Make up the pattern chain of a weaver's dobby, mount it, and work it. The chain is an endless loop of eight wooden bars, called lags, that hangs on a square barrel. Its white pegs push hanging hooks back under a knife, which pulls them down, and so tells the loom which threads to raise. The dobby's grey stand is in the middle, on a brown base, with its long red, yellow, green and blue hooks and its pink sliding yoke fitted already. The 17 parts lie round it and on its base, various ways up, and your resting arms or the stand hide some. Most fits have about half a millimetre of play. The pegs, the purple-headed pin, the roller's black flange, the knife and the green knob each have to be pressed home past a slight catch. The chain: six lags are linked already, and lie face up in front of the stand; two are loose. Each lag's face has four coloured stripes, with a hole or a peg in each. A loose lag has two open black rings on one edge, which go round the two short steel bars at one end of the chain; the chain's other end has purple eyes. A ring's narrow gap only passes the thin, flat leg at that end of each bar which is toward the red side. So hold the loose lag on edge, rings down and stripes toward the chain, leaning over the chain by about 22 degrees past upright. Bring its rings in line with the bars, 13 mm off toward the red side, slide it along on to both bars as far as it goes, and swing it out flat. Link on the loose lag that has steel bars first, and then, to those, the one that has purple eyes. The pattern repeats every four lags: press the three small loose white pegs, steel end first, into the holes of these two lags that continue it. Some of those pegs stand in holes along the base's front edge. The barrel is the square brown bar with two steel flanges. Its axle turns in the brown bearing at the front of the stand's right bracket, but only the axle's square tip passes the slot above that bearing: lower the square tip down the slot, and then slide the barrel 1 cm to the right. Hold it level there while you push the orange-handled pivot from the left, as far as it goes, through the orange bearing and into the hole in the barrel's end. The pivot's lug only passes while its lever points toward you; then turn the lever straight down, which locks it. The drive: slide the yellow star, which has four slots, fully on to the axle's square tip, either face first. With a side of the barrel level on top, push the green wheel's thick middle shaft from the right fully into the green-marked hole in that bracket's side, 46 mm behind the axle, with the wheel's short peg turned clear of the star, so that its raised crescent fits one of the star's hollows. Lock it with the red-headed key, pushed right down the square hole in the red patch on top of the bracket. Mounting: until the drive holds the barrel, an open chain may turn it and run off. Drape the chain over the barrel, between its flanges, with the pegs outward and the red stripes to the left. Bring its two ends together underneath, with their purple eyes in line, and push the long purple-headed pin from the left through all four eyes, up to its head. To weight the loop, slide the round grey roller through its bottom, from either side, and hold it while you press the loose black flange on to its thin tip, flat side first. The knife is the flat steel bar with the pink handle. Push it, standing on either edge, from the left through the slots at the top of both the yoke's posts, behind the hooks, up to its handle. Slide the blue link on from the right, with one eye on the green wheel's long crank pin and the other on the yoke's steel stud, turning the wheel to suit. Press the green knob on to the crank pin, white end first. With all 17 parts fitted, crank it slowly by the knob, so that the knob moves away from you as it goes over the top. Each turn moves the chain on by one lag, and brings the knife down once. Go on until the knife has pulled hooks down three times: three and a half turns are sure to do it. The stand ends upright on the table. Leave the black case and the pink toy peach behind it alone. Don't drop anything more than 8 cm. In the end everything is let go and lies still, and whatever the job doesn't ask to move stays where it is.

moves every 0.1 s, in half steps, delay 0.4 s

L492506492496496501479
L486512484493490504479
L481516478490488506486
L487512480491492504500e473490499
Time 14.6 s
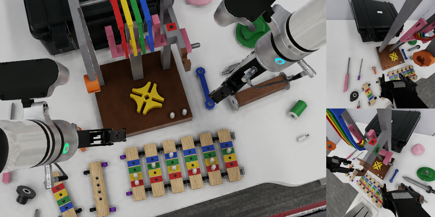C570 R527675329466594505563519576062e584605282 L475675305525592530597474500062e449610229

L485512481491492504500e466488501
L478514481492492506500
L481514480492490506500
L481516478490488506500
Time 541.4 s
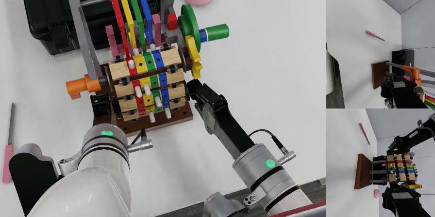C570 R512660324446516583496401517017e596612249 L478661313489579560478439576019e440602241

L494500498
L492500498
L490500497
L490500497
L492502498
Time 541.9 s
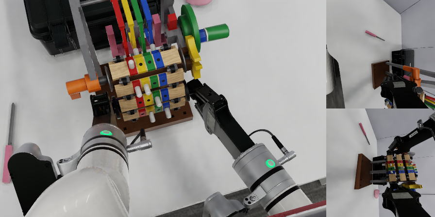C570 R512660324446516583496401517017e596612249 L478661313490579560479439576019e439601241

L494502498
L494502498
L494502498
L494502498
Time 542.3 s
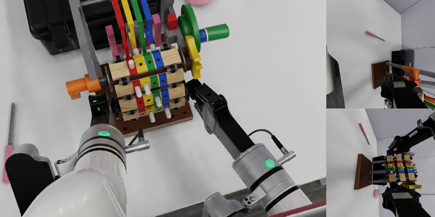C570 R512660324446516583496401516017e596612249 L478661313490579561479439576019e438601241

L494500498
L494500498
L494502498
L496502499
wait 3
L499500502
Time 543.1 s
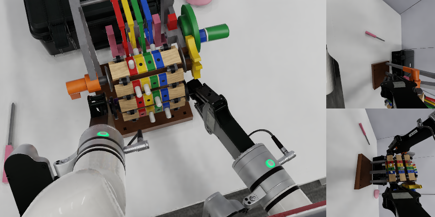C570 R512660324446516583496401517017e596612249 L477661313490579560478439576019e438601241

L503500503
L506500502
L508500502
L508500502
L510500503
R496498499 L510498503
R495498496 L508498502
R495498496 L508498502
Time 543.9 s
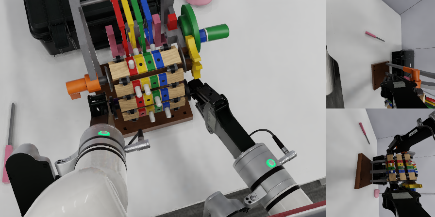C570 R512660324446516583496402517017e596612249 L477661313489579560479439576019e439601241

R495500496 L510500503
R495500496 L508500502
R493498496 L508498502
R493498496 L508498502
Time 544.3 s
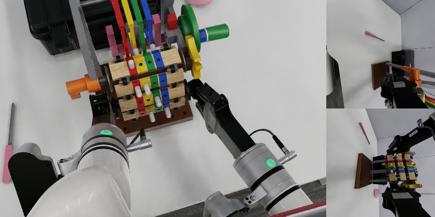C570 R512660324447516583495401517017e596612249 L478661313489579560479439576019e440602241

R493498496 L508498502
R493498496 L510498503
R491498495 L512498503
R491498495 L512498503e499494510
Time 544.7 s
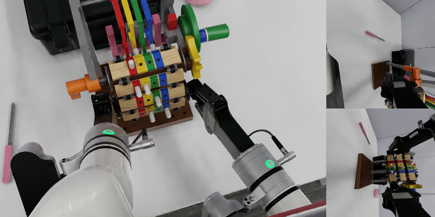C570 R512660324447516583495401517017e596612249 L478661314489579560479439576019e440602242

R491498495 L512498501e497492512
R491498493 L512498501
R491498493 L512498501
R489498495 L510498501
